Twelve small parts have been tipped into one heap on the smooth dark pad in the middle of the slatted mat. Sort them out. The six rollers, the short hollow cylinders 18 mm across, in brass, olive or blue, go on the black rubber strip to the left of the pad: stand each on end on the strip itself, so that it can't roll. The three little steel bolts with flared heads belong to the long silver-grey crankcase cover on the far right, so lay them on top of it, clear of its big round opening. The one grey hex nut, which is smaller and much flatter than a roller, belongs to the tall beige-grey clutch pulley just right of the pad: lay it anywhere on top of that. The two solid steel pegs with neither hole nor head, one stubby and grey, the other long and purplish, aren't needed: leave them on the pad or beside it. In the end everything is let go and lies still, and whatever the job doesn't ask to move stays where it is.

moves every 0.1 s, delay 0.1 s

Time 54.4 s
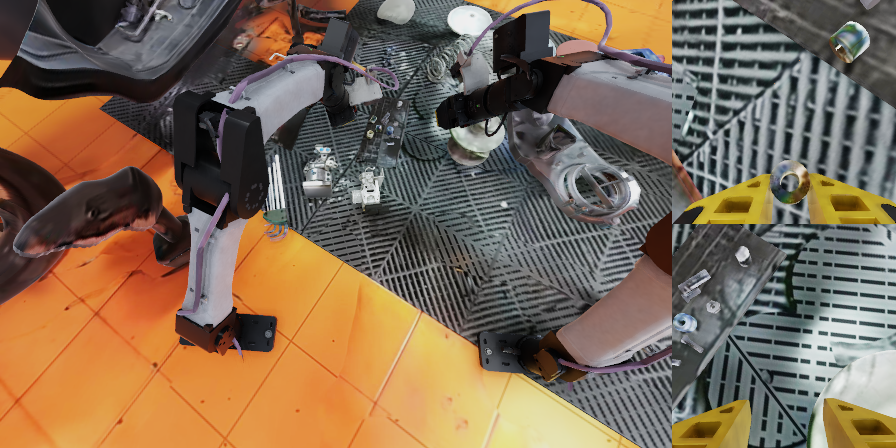C572 R561620355479583551593502536037 L501629372521586547537538415017

R476492494504507500500 L472468521507474484490
R476492494504508500500 L471468519507474484490
R476492493504508499500 L471468519507474484490
R476492493505508499500 L470468519508474484490
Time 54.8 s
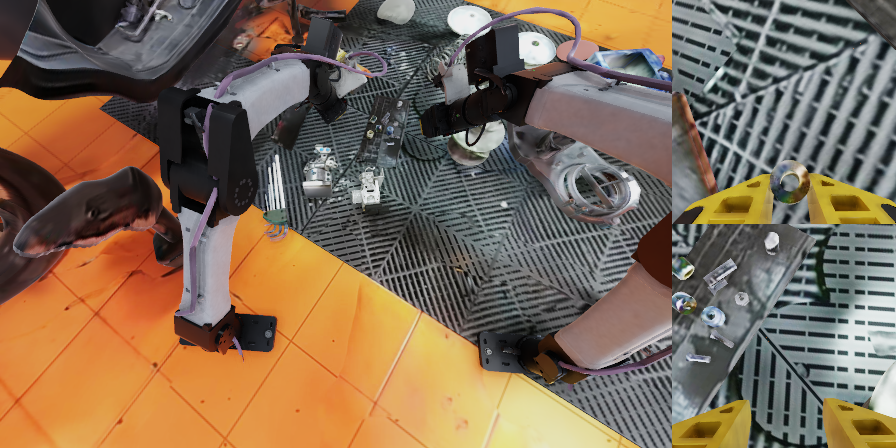C572 R552622351481584550595502532037 L493629376519584551561531427017

R477492493505508499500 L470467519508474483490
R478493492505508500500 L469468519508474483490
R478493494505508500500 L469467519509474483490
R478495494506508500500 L469467518509474483490
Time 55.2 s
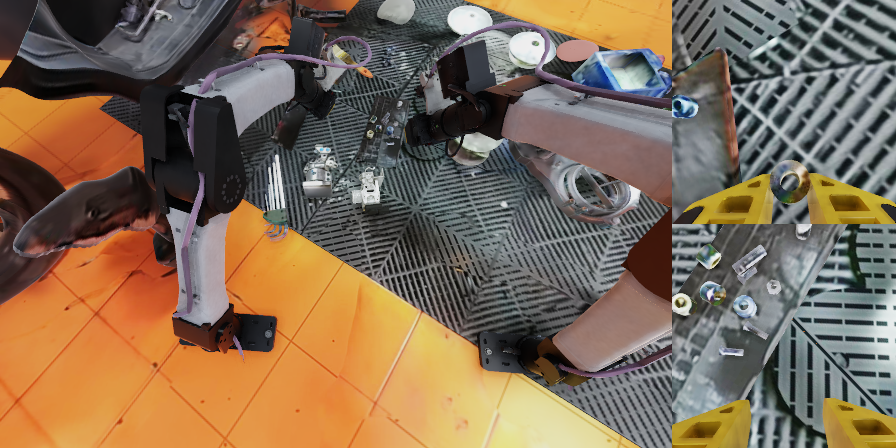C572 R544624347484585551596501529037 L485629380517581555581521445017

R479499499506508500500 L469467516509475483490
R481505503506507500500 L469467516510475484490
R486507510505506500500 L473474519510479486490
R491512512504505499500 L479479520510483489490
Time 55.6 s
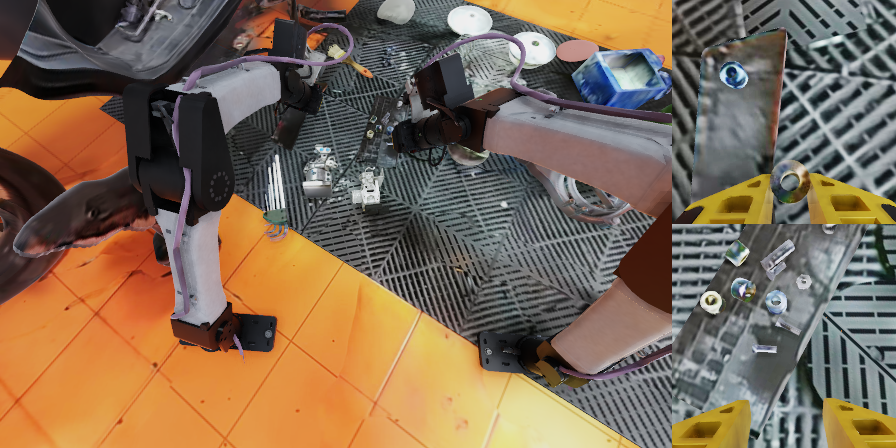C572 R537625345485583553597501525037 L477629382515579559593508465017

R495516512502504499500 L484484520509486491490
R494513512502503499500 L487490517508489494490
R494505512503503499500 L489493513507492496490
R493501512504503500500 L490498512506494498490
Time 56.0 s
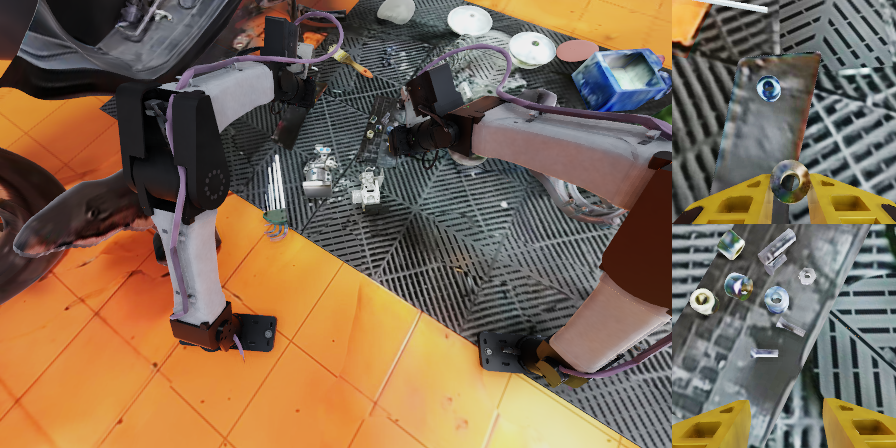C572 R537630346487584553597501523037 L474626386515575564597501477017

R493499512505502500500 L490502511505496500490
R494501511504502500500 L490506511504497501490
R494503510504502499500 L490507511503497501490
R494504510503502499500 L490504512504497501490
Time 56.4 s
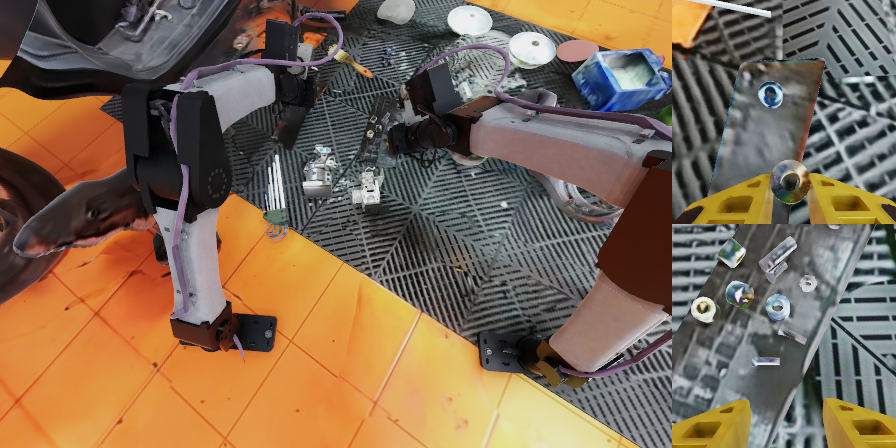C572 R536630347487583554597501523037 L474629387515575565598499479017

R494504510503502499500 L491499513505497501490
R494502509503502499500 L491492513506497501490
R494500509503502499500 L491488513507497501490
R494499509503502499500 L491487513507497501490
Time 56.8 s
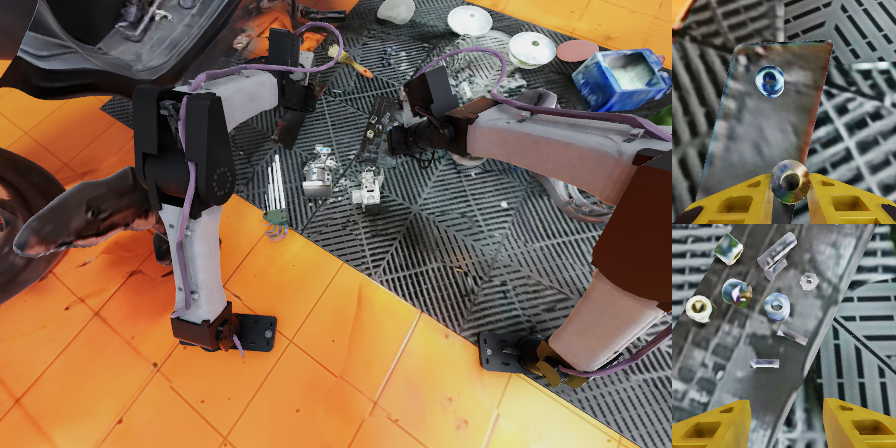C572 R536631347487583554597501523037 L474633387514576563598499479017

R494499509503502499500 L491487512507497501490
R495501507503502499500 L491488511506497501490
R495501506503502499500 L491488511506497501490
R495502506503502499500 L491488511506497501490
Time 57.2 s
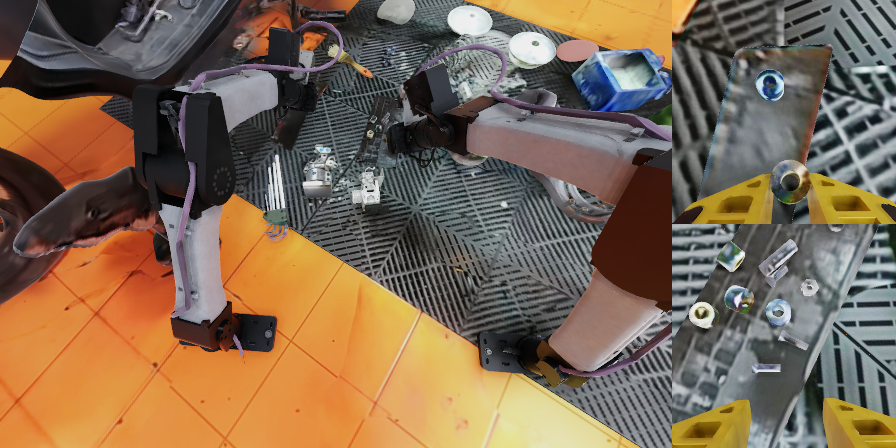C572 R536630348487583554597501522037 L474632388514576564598499479017

R496502506502502499500 L491488511506497501490
R496502505 L491489511506498501490
R496502505 L492490509505498501490
R496502505 L494492507504498501490
R496502505 L496494505503499501490
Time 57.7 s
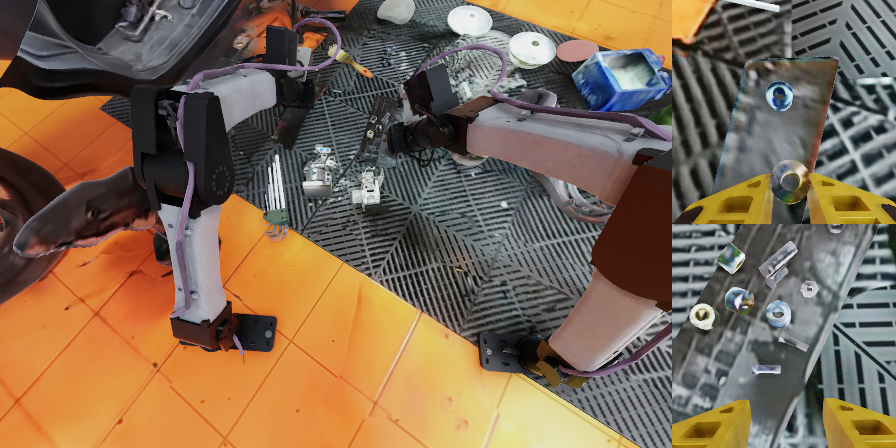C572 R536630348487583554597501522037 L473631389514574566598499480017

R496502505 L497494504503499501490
R496502505 L497494504503499501490
R496502505 L497494504
R497501504 L497495503
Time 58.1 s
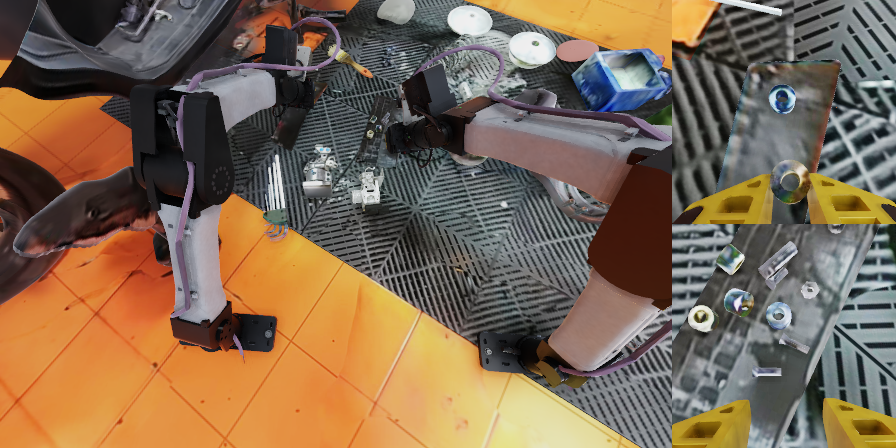C572 R535631348488583555598500522037 L473631389514573567598499481017

R499499503 L497495503
R500498503 L497495503
R499498503 L497495503
R499498503 L497495503
R499498503 L497495503
R499498503 L497495503
R499498502 L497495503
R499498502 L497496502
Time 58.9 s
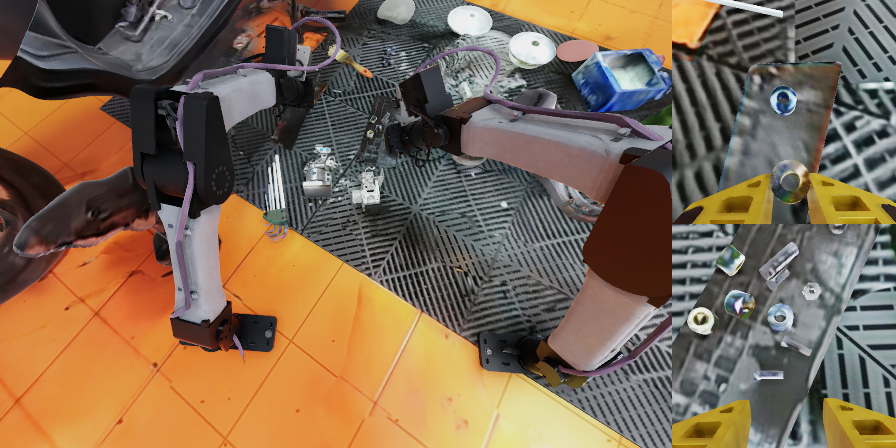C572 R535631349488583555598500521037 L473630390513573567598500481017

R499499502 L498496502
R499499502 L498497501
R499499502 L499497500
R499499502 L499498500
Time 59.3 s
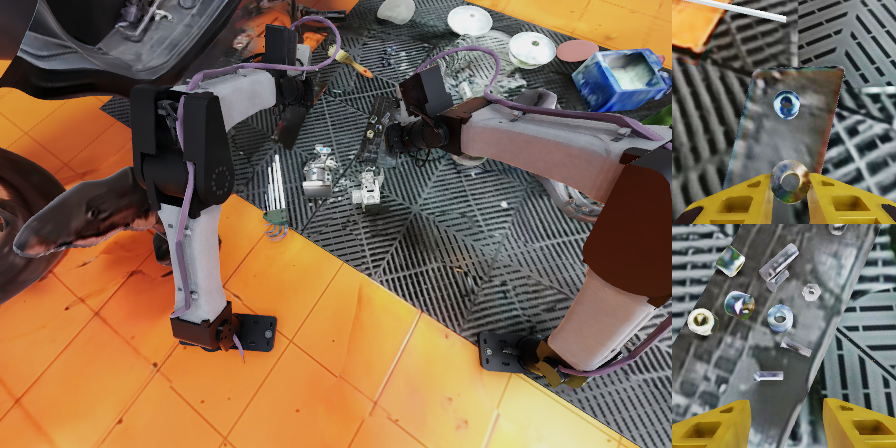C572 R535631349488583555598500521037 L472630390513572568598500481017

R496506505 L498505504
R494513507 L498511507
R492517507 L497516509
R495513504 L497515506
R494508503 L497514504
